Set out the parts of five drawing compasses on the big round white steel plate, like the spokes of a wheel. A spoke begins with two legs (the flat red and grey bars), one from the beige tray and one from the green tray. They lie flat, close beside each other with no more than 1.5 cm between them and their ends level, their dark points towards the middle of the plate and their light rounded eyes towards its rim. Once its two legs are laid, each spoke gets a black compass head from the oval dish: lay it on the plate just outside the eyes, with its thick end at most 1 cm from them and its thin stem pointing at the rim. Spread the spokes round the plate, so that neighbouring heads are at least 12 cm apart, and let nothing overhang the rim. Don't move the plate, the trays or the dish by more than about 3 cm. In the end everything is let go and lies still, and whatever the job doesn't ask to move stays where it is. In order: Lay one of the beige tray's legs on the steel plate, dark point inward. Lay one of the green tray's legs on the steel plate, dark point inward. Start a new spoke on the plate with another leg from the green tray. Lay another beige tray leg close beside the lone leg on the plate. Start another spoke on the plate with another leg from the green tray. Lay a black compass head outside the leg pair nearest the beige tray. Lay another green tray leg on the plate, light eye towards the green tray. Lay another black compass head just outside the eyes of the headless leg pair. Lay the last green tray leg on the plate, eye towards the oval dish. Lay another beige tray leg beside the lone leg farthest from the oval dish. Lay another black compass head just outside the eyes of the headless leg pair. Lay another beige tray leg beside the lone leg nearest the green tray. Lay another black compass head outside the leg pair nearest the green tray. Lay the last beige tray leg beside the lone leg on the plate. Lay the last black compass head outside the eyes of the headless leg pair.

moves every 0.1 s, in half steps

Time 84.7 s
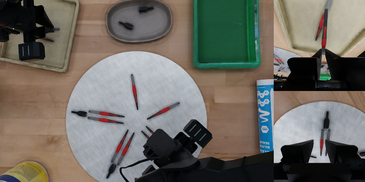C589 R520667218493600506432500426029 L443665295533594501493501600009

R455496642504480506500
R455500643506478507500
R454498645507478505500
R454496645507478505500
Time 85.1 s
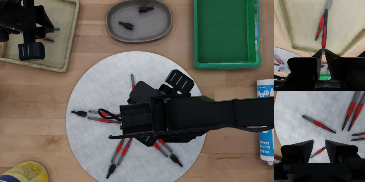C589 R511667247488599507444499417029 L443665295533594501493501600009

R454496645506478507500
R457498642507480505500
R456498640507482505500
R464498610505486504500
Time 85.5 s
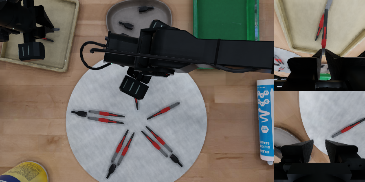C589 R502667275483598508455500411029 L443665295533594501493501600009

R472498584502490501500
R486498540
R497500514
hold
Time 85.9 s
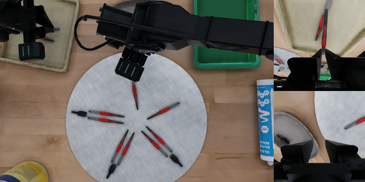C589 R500667282483598508458500409029 L443665295533594501493501600009

hold
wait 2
L509498482508520501493
L518498466516540502493
L527498444529572503493
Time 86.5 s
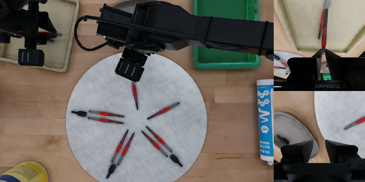C589 R500667282483598508458500409029 L445665291533594501507496600009

L533498434537592504493
L539496432543602505493
L538496438543602505493
L540498443543604507493
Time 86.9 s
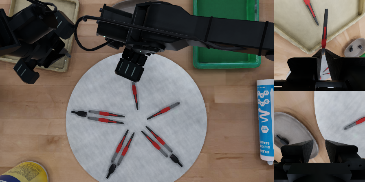C589 R500667282483598508459500409029 L453665277534594504573472562009

L543498448543604507493
R490498530 L546498452545604507493
R478496560501498503500 L546498456545604507493
R472506584 L548498461545604507493
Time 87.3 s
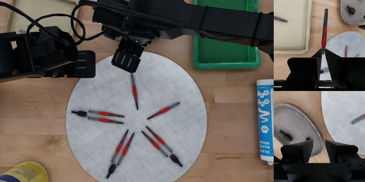C589 R497667290482598508458499409029 L462664268533594506594467487009

R470516589502498501500 L548498466545604507493
R483530553 L550498468546604508493
R493538517 L550500468546602510493
R498532499 L549500470546602510493
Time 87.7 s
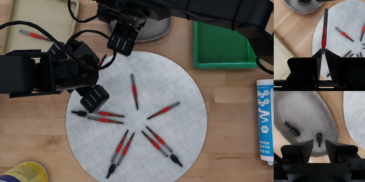C589 R494673299482598508460500409029 L472664262534594508559486421009

R500522500 L549498470546602510493
R499508502499500502471 L548500472547604511493
R500504500500500500471 L549498470547604511493
R501502503500500500483 L549498470547602513493
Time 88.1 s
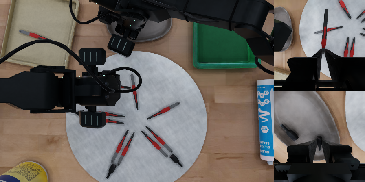C589 R494675299482598507459499409013 L482664256535593511490515402009

R500498500502500501488 L551498471547602513493
R500484500500500500488 L553500472547602513493
R502470501500500500488 L554502474548602515493
R500456500 L555502477548602515493
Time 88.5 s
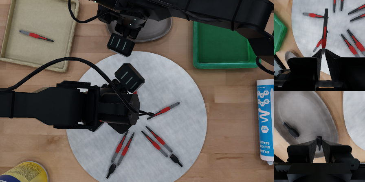C589 R494672299482598507460499409013 L492665250536593513427536442009

R502452501 L556502480548602515493
R502468501 L561502484548602515493
R502488501 L562506484548602515493
R500500500 L567508489547602517493
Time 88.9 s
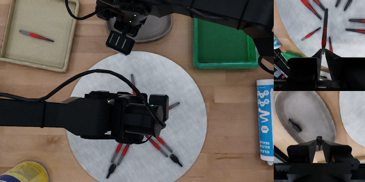C589 R494667299482598507460499409013 L505666247536592515407534516009

L570510492549602518493
L574510500549600518493
L575512500547598517493
L564512502538578513493
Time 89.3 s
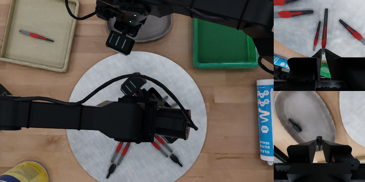C589 R494667299482598507460499409013 L517669246537592516434513574009

L550510503528558511493
L527506502513528505493
L510502502506510502493
hold
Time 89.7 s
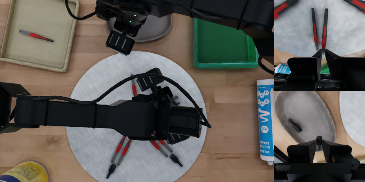C589 R494667299482598507460499409013 L524670246537591517456501590009

hold
hold
hold
L500510500
L500518500
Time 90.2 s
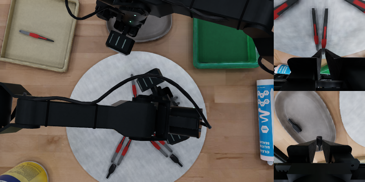C589 R494667299482598507460499409013 L524671246537591517456501590009

L500518500
L500514500
R520492498496514498490 L500506500501500498514
R539482494494526498490 L497502501501500498509
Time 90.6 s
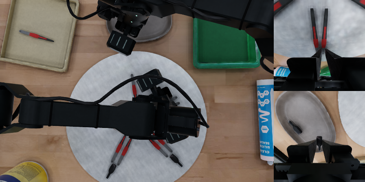C589 R496666298483598507455499411013 L524674246537591517456501590014

R568470482491552496490 L492478499498496499506
R588462475487574495490 L487458501496492500500
R595468457485592494490 L441462496486472498510
R594476443488600493490 L393480491477454499510
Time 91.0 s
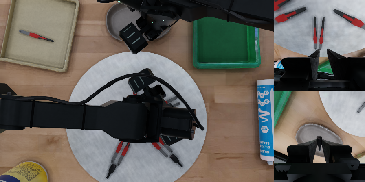C589 R513659292491599508416497446013 L516667246535592517445506583023

R584488431490604494490 L358500498467432502506
R577496423492604493490 L351504511462420502500
R564506416496604494490 L351504532461410501500
R555512412499604493490 L354508546462406502500
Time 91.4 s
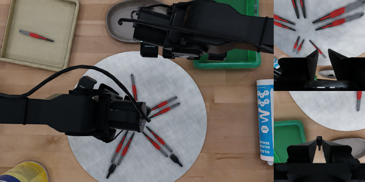C589 R526657278502600508400502507013 L490667248527595514412518545026

R545526406500604494490 L357506560464400503500
R534536400505604493490 L360506564465398505500
R517548401507596494490 L360504568469398507500
R504554406509588495490 L362504569473398508500
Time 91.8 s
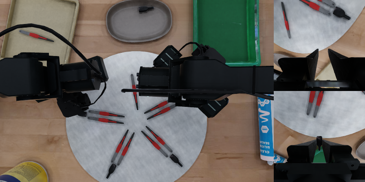C589 R533665257515599509435503576013 L459666263514599508408516464026

R499548428507562494490 L368504580478402511500
R496536446506544496490 L374502591480404511500
R495518474503520499490 L389500604485414509500
R497506492502508501490 L403498610490422509500
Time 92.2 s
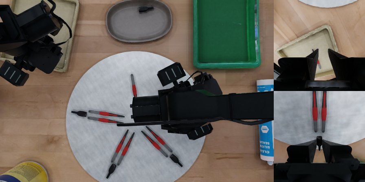C589 R532671248519598509457500590013 L435666282503600502449504414026

L429500590494444509500
L451498568495460507500
L478500534497482503500
L493498512
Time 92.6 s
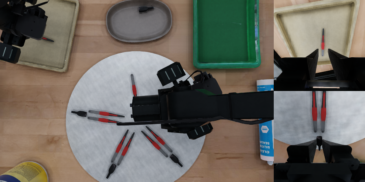C589 R532671248519598509456500590013 L427666294499600500471500404026

L499502497
hold
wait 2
R500510500 L500518500
R500522500 L501536503
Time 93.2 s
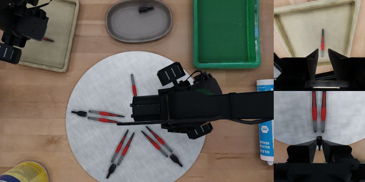C589 R532672248519598509456500590013 L427668294499600500470500405026

R502522501 L501540503
R500516500 L500532500
R500508500498500499514 L500522500
R500504500498500499510 L500516500
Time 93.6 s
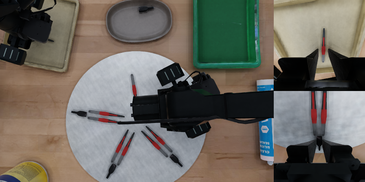C589 R532675248519598509457500590014 L427673294499600500470500405026

R502480501500500500507 L500508500500500500474
R502458501 L500502500500500500474
R519442532498500504523 L500500500500500500486
R539438563497500507523 L500500500500500500493
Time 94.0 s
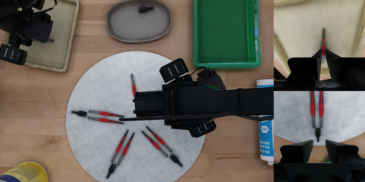C589 R534666252517598508457500590037 L427674294499600500470500405008

R560450598495498511514 L500486500500500500493
R567462611495498511500 L501470498500500500493
R571470617495500513500 L502456501
R572472616495500513500 L500452500
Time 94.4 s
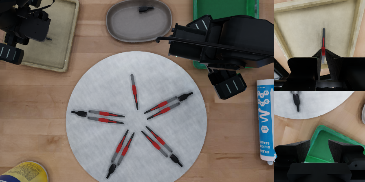C589 R547658274509600504457500590044 L427668294499600500470499405008

R571478613495500513500 L500470500
R567482611493498512500 L500490500
R554488589496498509500
R540492566498498506500
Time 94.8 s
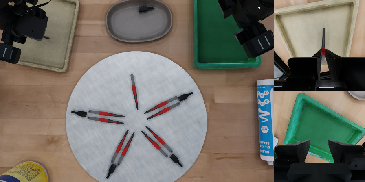C589 R559655294501600499456501590044 L427666294499600500470499405008

R519496532
R504498510
hold
hold
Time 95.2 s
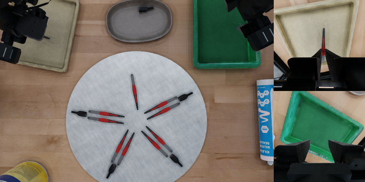C589 R560655296500600499456501590044 L427666294499600500470499405008

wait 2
L522498488500508500493
L544496472501516498493
L577494454501530498493
L596494440500540500493
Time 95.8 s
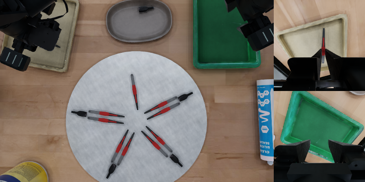C589 R560655296500600499456501590044 L438665287500600500456500410008

L614492432500552500493
L615494430500556500493
L616496428502562501493
L616496428503564499493
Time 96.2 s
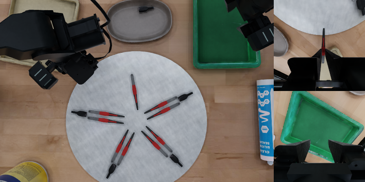C589 R560655296500600499456501590044 L461665273500600500424500435008

L616502428503562499493
L616506428500560500493
L612516431500554500493
L606522435503548499493
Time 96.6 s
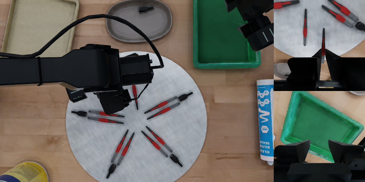C589 R560655296500600499456501590044 L483667259500600500405500470008

L581522451502534501493
L560518464500524500493
L528510483500512500493
L509502493
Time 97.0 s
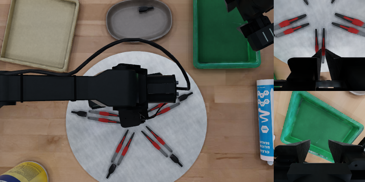C589 R560655296500600499456501590044 L493671253500600500401500484008

hold
hold
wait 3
L501508503
L502518501
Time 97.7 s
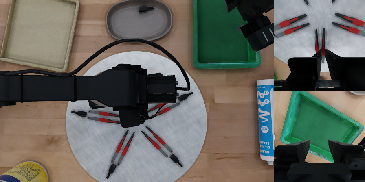C589 R560655296500600499456501590044 L493672253501600500401501484008

L500518500
L500516500
L500508500502500501514
L498504499502500501509
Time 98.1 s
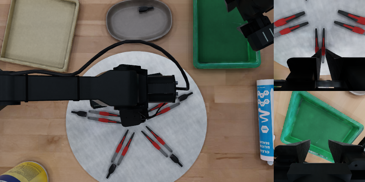C589 R560655296500600499456501590044 L494674253501600501401501484013

L498502499502500501506
hold
hold
hold
L498478504500496500500
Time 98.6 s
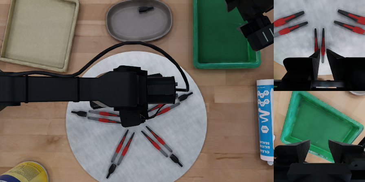C589 R560655296500600499456501590044 L494674253500600501401501484017

L500456506500492500500
L508456549500462494506
L514470592501434487506
L520484627499406480500
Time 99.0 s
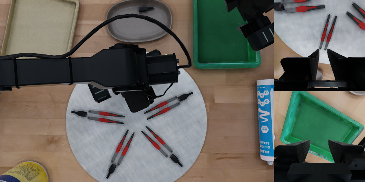C589 R560655296500600499456501590044 L495667265505600503412506453022

L520488631496396477500
L521490634493390474500
L520492631490390472500
L520492625487400473500
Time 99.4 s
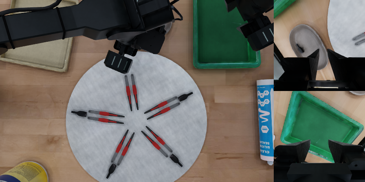C589 R560655296500600499456501590044 L499665292517598509470514406022

L519490624486408475500
L516492597489434480500
L513496574493456486500
L508500533496482494500
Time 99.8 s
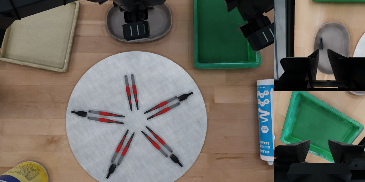C589 R560655296500600499456501590044 L502664310524596513513510401022

L502500512498494499500
hold
hold
hold
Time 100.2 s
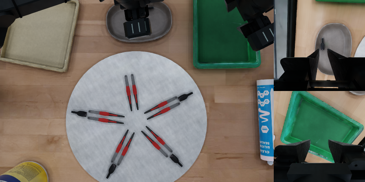C589 R560655296500600499456501590044 L503664310524596513515509402022

hold
L508518501502502496500
L516534504505504493500
L510538506504504495500
L505532504
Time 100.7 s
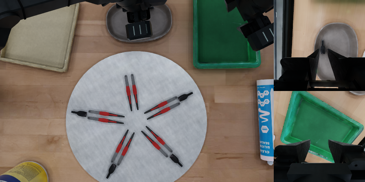C589 R560655296500600499456501590044 L504670311527595514513511401022

L501522503
L498516504
L499510502500500500478
L500504500500500500478
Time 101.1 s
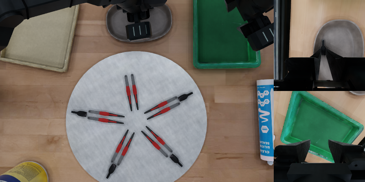C589 R560655296500600499456501590044 L504673311527595514513511401013

L500500500500500500488
L500502500500500500488
L499486497500500500488
L497472497
L500458496
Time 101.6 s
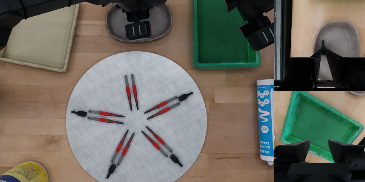C589 R560655296500600499456501590044 L504670311527595514513511401013

L500452496
L500470496
L500488500
hold
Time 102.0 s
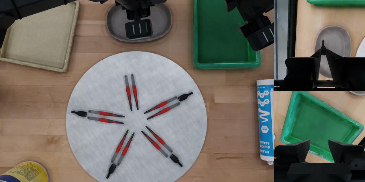C589 R560655296500600499456501590044 L504665310527595514512511401013

hold
L496494483496484500490
L491490464493470501490
L484488438490442504490
L480488423486420507490
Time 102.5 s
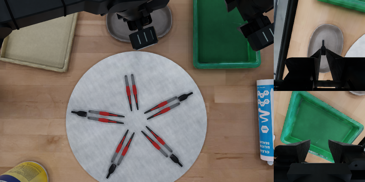C589 R560655296500600499456501590044 L503663304522596516531508405013

L478494416487404505490
L477498417491402505490
L477508419497398503490
L479510420501398503490
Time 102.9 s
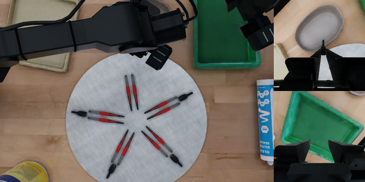C589 R560655296500600499456501590044 L498662285502597522589509455013

L480522421506404500490
L481530419509408499490
L483532435509430499490
L490528451507450499490
